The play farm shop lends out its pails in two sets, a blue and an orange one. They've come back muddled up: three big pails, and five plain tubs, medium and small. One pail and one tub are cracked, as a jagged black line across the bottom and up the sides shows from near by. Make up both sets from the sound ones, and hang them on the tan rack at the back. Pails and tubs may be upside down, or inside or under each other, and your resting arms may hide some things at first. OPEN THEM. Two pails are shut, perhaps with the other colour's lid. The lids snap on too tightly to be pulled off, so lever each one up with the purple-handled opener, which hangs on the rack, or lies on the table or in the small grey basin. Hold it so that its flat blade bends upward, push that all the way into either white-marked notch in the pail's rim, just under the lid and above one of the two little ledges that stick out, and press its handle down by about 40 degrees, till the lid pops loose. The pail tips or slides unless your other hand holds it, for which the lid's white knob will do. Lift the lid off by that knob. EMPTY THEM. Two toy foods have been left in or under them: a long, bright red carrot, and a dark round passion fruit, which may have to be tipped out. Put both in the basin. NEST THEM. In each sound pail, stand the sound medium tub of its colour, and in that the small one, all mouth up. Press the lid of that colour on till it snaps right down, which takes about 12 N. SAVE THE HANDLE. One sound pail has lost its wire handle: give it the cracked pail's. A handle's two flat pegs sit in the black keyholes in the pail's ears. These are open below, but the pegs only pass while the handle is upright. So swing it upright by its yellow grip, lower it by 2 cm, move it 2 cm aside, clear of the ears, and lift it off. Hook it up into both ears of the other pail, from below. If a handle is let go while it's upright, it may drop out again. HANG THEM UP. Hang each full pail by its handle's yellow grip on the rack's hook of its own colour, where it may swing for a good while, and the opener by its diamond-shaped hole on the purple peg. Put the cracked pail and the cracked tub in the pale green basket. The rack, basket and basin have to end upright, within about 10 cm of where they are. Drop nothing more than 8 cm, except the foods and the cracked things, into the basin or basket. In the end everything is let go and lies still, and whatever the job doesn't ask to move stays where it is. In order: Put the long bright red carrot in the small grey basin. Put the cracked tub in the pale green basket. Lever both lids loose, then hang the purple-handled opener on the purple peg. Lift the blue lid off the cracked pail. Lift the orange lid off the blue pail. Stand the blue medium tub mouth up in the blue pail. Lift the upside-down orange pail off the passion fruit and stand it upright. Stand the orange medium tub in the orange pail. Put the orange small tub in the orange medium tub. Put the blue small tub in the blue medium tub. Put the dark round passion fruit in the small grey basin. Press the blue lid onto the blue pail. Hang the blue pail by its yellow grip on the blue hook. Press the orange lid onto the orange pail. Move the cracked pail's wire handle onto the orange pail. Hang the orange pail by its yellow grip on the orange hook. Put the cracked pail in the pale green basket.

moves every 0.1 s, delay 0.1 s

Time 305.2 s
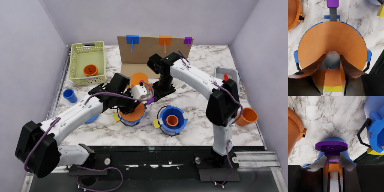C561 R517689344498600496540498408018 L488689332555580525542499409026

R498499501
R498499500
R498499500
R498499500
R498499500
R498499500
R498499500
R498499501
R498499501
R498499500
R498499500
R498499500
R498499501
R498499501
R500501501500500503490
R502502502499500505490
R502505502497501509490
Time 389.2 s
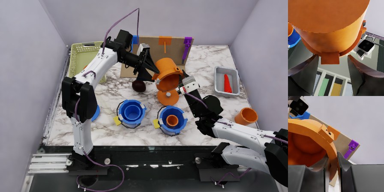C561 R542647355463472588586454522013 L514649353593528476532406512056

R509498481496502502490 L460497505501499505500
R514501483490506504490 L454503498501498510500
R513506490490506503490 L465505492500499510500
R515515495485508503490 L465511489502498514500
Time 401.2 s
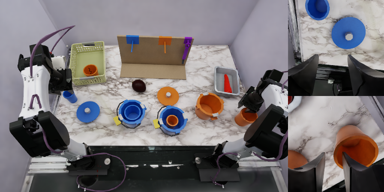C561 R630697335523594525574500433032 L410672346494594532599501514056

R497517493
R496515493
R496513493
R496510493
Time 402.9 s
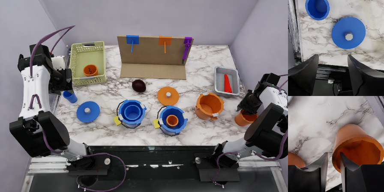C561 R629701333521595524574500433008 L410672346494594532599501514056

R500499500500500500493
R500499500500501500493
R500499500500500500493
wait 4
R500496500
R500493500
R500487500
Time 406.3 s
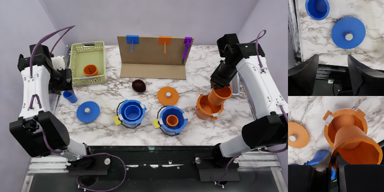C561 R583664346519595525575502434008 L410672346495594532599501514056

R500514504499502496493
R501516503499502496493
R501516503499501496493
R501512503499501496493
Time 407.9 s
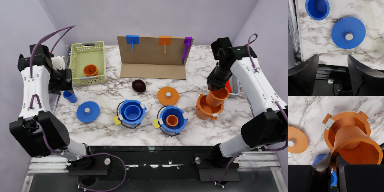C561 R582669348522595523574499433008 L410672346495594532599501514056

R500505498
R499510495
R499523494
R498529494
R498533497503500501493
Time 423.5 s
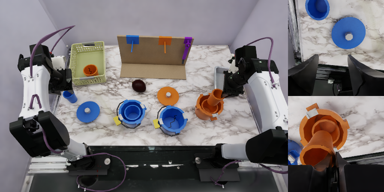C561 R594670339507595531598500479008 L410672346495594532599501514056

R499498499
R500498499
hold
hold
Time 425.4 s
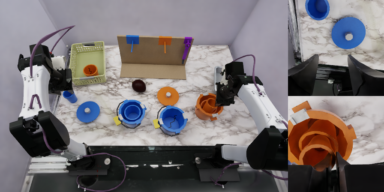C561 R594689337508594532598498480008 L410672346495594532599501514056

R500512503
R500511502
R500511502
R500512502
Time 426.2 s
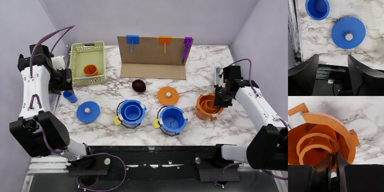C561 R594694337509594533598498480008 L410672346495594532599501514056

R500507502
R500505501
R500504501
R500505500
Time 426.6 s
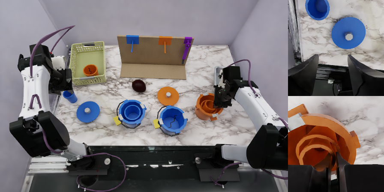C561 R594695338509594533598498480008 L410672346495594532599501514056

R500504500
R500503500
hold
hold
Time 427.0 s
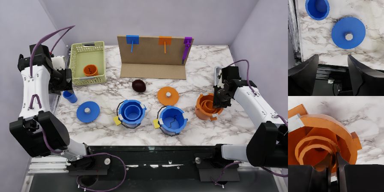C561 R594696338509595531598498480008 L410672346494594532599501514056

hold
hold
hold
R500500500500500500514
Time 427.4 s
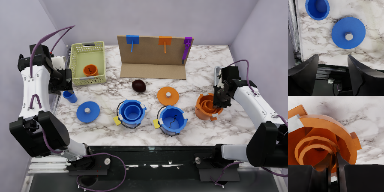C561 R594696338510594531598497479008 L410672346494594532599501514056

R500500500500500500507
R500500500500500500506
hold
hold
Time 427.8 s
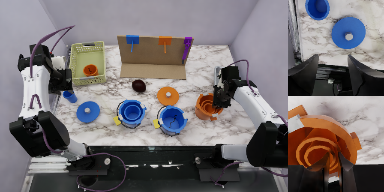C561 R594696338510594532598497479015 L410672346494594532599501514056

hold
hold
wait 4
R500497500 L497508506501497500473
R500494500 L495515513501494500473
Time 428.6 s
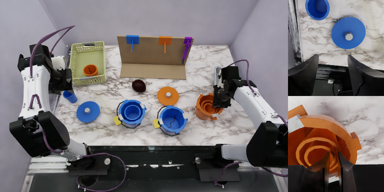C561 R594696338510594532598497479015 L410672346494594532599501514050

R500490500 L491526522500491500479
R500486500 L489536529499488500500
R500484500 L488535528499488500500
R496478502501498500500 L488535530501487500500
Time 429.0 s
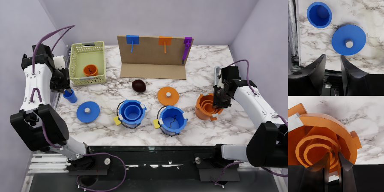C561 R594695337510595530598497479015 L407679352493595530597500523029

R492473502501496500500 L488533532502486501500
R491472502501496500500 L489530530502487501500
R481468501502492500500 L491527525501489501500
R473466499501488500500 L493520521502491502500
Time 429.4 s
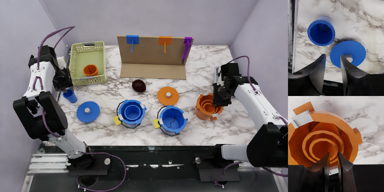C561 R592691338509595530598497482015 L404688358491595529595499532029

R469466498501487500500 L495512518503493502500
R470465498502487500500 L497506514503495502500
R476470497501490500500 L498504510502497502500
R480473496501492500500 L499502507502498502500
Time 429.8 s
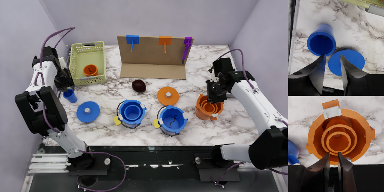C561 R581683338504595532600497498015 L403692362489595529592499538029

R484476497501493500500 L500501506
R487479497500495500500 L500501505
R490482498500496500500 L500501504
R491484499500496500500 L500502503
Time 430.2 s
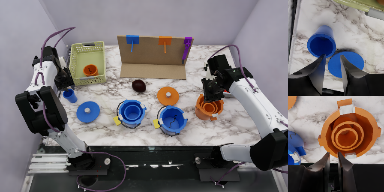C561 R577678338502595532600497505015 L403691363488594530592500539029

R492487499500497500500 L500502502
R493487499500497500500
R492487500501497501500 L500502499
R492486501501497501500 L501502499
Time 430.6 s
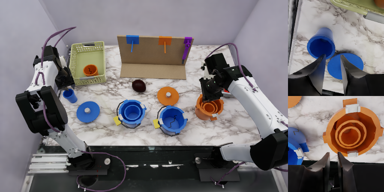C561 R574676337500595532600497509015 L403691364486594531592500539029

R494488501 L501502498
R496489501 L501502498
R498491501 L501501499
R498492501 L501501499
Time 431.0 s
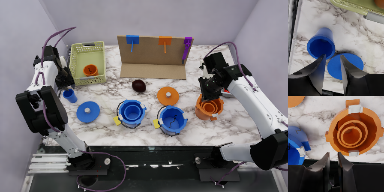C561 R573675337500595532599497511015 L403692364486594531592500539029

R498492502 L501501499
R498492502
R498492502
R498495501
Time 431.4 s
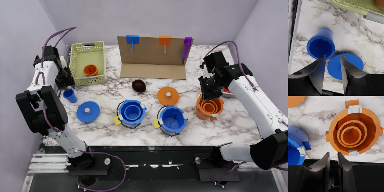C561 R573674338500594533599497511015 L403692364486594531592500539029

R499498499
hold
hold
hold
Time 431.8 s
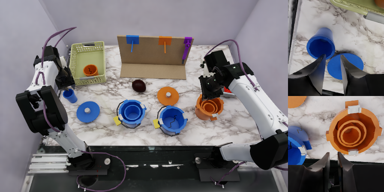C561 R573673337500595533599497511015 L403692364486594531592500539029

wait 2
L500507499
L500514500
L500513500
L499512504
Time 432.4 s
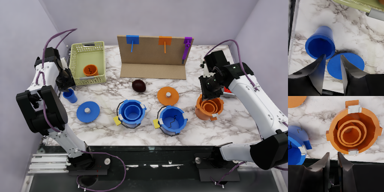C561 R573673337499595533599497511015 L404695362487595528592500539029

L498509507
L498509508
L498510507
L498509507
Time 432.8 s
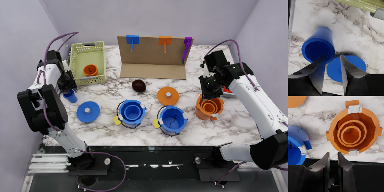C561 R573673337499595533599497511015 L404698362487595528592500539029

L498505507
L497505507
L498505506
L498505505
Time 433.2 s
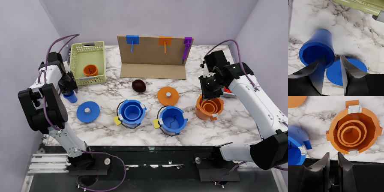C561 R573673337499595533599497511015 L404701363487595529592500539029

L498503505
L498500506
L498499506
L498499505
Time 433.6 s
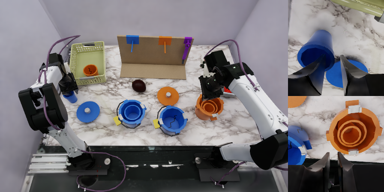C561 R573673337499595533599497511015 L404702363487595529592500539029

L498499505
L498499504
L499499503
hold
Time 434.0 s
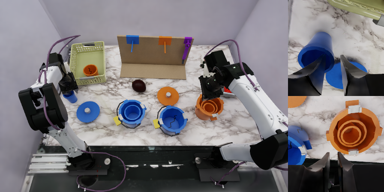C561 R573673337499595533599497511015 L403702364487594530592500539029

hold
hold
hold
L499499500499500500471
L499499500499500500471
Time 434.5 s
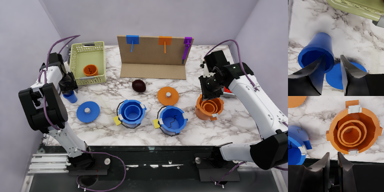C561 R573673337499595533599497511015 L403702364487594531592500539019

L499499500499500500481
L500499500499500500494
L500499500499500500494
L500499500499500500494
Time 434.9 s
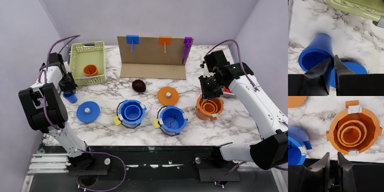C561 R573673337499594533599497511015 L403702364487594530592500539008

hold
hold
hold
hold
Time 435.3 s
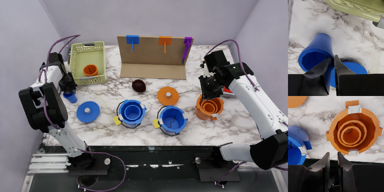C561 R573673337499594533599497511015 L403702364487595530592500539008

L500495500
L500492499
L500486500
L500481501
L512473497
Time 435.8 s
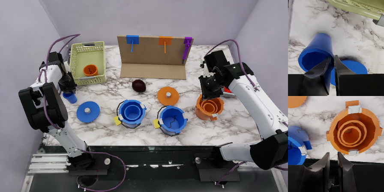C561 R573673337499594533599497511015 L403700364487595528592501539008

L525468492
L538466487
L542461486504500500494
L541461484505498500494
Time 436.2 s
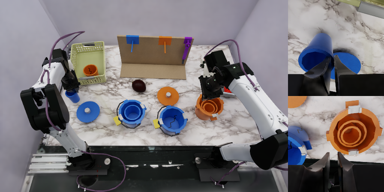C561 R573673337499594533599497511015 L413694362488595527593501537008

L527472485503497500494
L527478482501497500494
L529481480500497500494
L536477479
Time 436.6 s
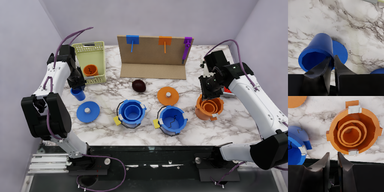C561 R573673337499594533599497511015 L422688360487595528593501537008

L528478483
L527478482502497500494
L527478482501496500494
L533476481501496501494
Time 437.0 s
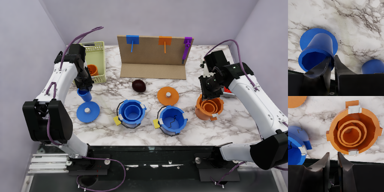C561 R573673337499594533599497511015 L432684356488595528593501537008

L528476486503497500494
L527473487504497500494
L526472486504496500494
L532471484504496501494
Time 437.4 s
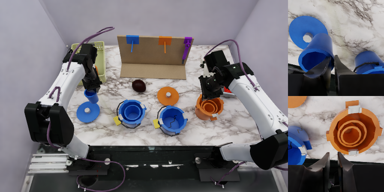C561 R573673337499594533599497511015 L442679352487596527593502537008

L526475487504497500494
L525476485504496500494
L524476485503495500494
L531474483503496500494
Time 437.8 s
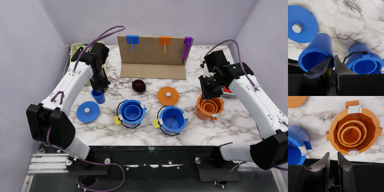C561 R573673337499594533599497511015 L453675349487595527593502537008

L526477486503497500494
L525481486502496500494
L524484485501495501494
L531483484501496501494
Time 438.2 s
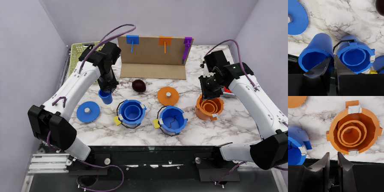C561 R573673337499594533599497511015 L463669345488595530593500537008

L526488487500497501494
L525491487500496501494
L524493486499495502494
L530491485500495502494
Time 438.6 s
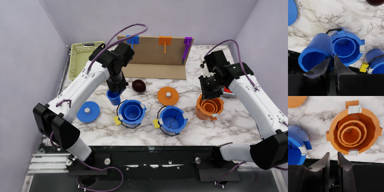C561 R573673337499594533599497511015 L473666342489595530593500536008

L525492487500497502494
L520498489500496502494
L514503491500495502494
L515505491501496502494
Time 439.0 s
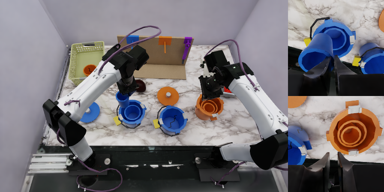C561 R573673337499594533599497511015 L484665338488595529593500537008

L516504492501497501494
L512502494
L508501497501497501494
L504500499501498501494
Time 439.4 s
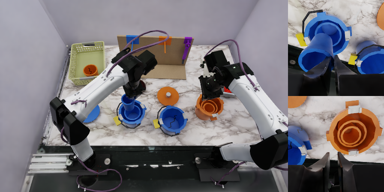C561 R573673337499594533599497511015 L490667335488595529593500538008

L502502499
L500504499
L500506499
L499508498
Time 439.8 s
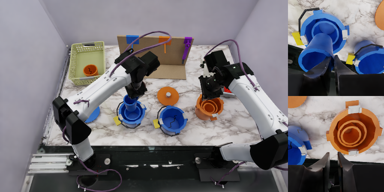C561 R573673337499594533599497511015 L491667335488595529592500538008

L499509499
L497508500
L497506501
L496505501
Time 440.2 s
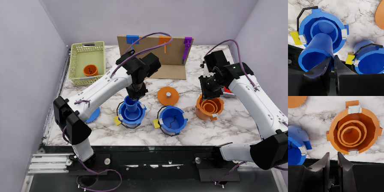C561 R573673337499594533599497511015 L492668335488595529592500538008

L496505500
L496505500
L496504500
L498501500
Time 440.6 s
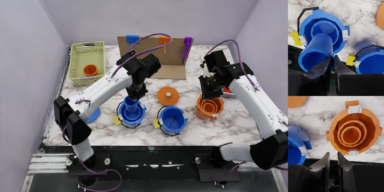C561 R573673337499594533599497511015 L492669335486595528592502539008

hold
L499498500
L499498500
L499498499
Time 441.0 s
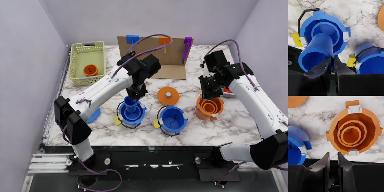C561 R573673337499595533599497511015 L491670335486595529592502539008

L499497499
L499497499
L499498499
L499498499
L499498499
L500497500
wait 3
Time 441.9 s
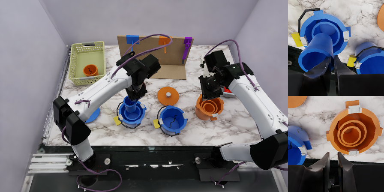C561 R573673337499595533599497511015 L491669335486595529592501539008

L501505499
L501510498501500499494
L501521497
L502529496501500498494
L505536500502500497494
L507538503502499497494
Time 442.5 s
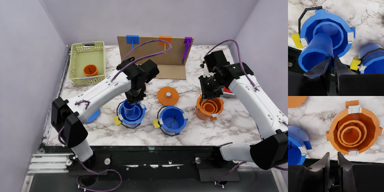C561 R573673337499595533599497511015 L489677332485595528592503539008

L508530505503499497494
L509525506503499496494
L510528506502499497493
L508534505
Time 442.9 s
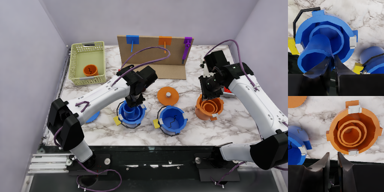C561 R573673337499595533599497511015 L490681333489594532592498539008

L507538504
L505539502497499501492
L505534501496499501492
L506524502498500500494
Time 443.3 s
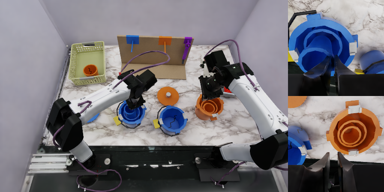C561 R573673337499595533599497511015 L490689333487594532592499539008

L506518502498500499494
L504520501498500500494
L503519499
L503518499
